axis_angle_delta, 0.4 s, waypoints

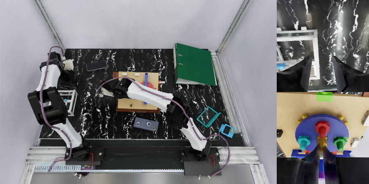R 324 67 150, 58 2 -82, 82 3 58, 6. L 359 404 123, 33 -6 -94, 0 -100 6, 42. Camera -178 10 968, 51 1 -86, 0 -100 -1

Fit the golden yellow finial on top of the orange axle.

right position: -0.2 -0.1 -0.1; rotation: -0.58 0.77 0.27 1.1; gripper: 0.0
left position: -1.3 1.4 -1.2; rotation: 0.61 0.77 0.19 5.3; gripper: 4.3
